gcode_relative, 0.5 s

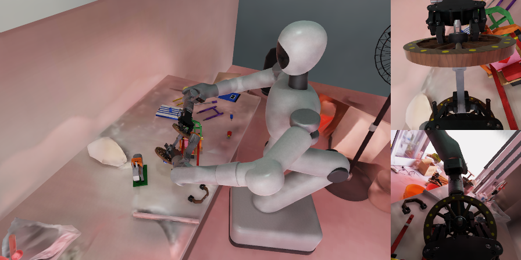R 499 93 227, -4 100 -7, 77 7 63, 34. L 558 146 148, 37 -88 -31, -76 -9 -64, 12. Camera 349 975 1016, 8 -74 -66, -99 -11 0

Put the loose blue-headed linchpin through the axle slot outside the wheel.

T1 G91 G1 X0.2 Y-16.8 Z0.4 A0.0 B0.0 C0.0 S33.6
T2 G91 G1 X-0.1 Y0.2 Z-0.2 A0.0 B0.0 C0.0 S0.0
